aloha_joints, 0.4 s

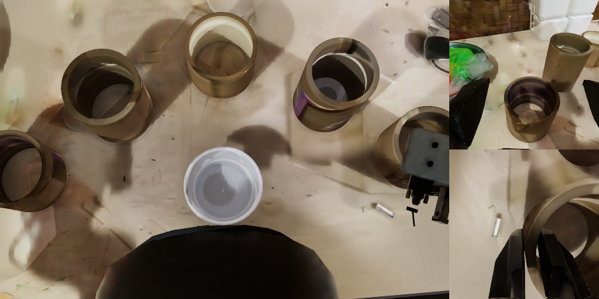R joints 12 -76 -11 -29 22 30 60, 176 -228 75, 15 40 -91, 93 -38 -1, 10. L joints 11 17 78 -42 -22 49 -82, 157 283 181, 91 -33 -25, -34 -94 2, 82. Camera 112 6 710, 17 -1 -99, -6 -100 0
[0.184, 0.291, 1.365, -0.726, -0.388, 0.857, -1.435, 1.00, 0.211, -1.324, -0.193, -0.498, 0.379, 0.525, 1.052, 0.12]

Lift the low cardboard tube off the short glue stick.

[0.184, 0.291, 1.365, -0.726, -0.388, 0.857, -1.435, 1.00, 0.132, -1.302, -0.091, -0.430, 0.354, 0.507, 1.033, 0.00]
